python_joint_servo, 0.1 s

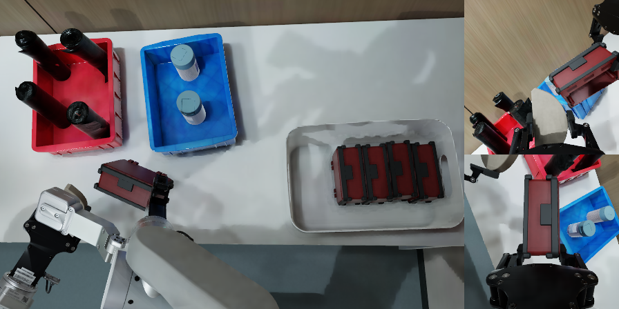R joints 99 23 -108 -85 70 50 3, 549 -4 211, 48 26 -84, 86 -31 40, 46. L joints -57 54 98 -97 -37 -18 35, 533 143 199, 89 -45 -3, -42 -79 -45, 45. Camera 459 -194 861, 25 10 -96, 4 -100 -9
right.servo_j([1.728, 0.410, -1.877, -1.489, 1.226, 0.867, 0.047])
right.gripper.move(0.046)
left.servo_j([-0.991, 0.935, 1.711, -1.696, -0.651, -0.315, 0.611])
left.gripper.move(0.045)

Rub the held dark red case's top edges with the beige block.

right.servo_j([1.735, 0.407, -1.880, -1.491, 1.221, 0.869, 0.052])
right.gripper.move(0.000)
left.servo_j([-0.988, 0.920, 1.713, -1.696, -0.648, -0.303, 0.620])
left.gripper.move(0.035)
